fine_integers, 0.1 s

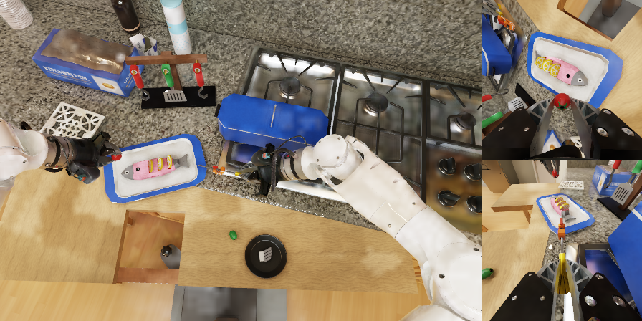R 472 -49 59, 10 74 -67, 99 -13 0, 11. L 490 305 114, 35 -33 -88, -52 71 -47, 27. Camera 174 -56 849, 40 2 -92, 5 -100 0
47201,-4856,5906,-18453,-16297,-8290,1061,49034,30483,11352,-9068,26840,-6359,2662

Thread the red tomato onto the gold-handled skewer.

47201,-4857,5904,-18461,-16296,-8296,0,49132,28586,11437,-9300,26833,-7503,1594
